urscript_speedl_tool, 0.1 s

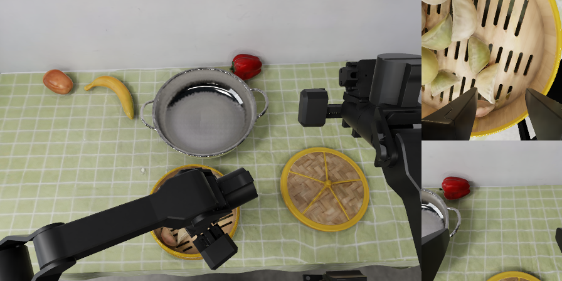R 241 517 334, -2 65 76, 100 0 2, 86. L -34 693 121, -3 100 1, 60 3 -80, 39. Camera 806, -1 91 42, 100 1 0

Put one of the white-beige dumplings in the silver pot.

speedl(in_tool([0.000, 0.000, 0.000, 0.00, 0.00, 0.00]), a=5) # right
rq_move(0) # right
speedl(in_tool([-0.067, -0.057, 0.015, -0.04, -0.05, 0.24]), a=5) # left
rq_move(136) # left
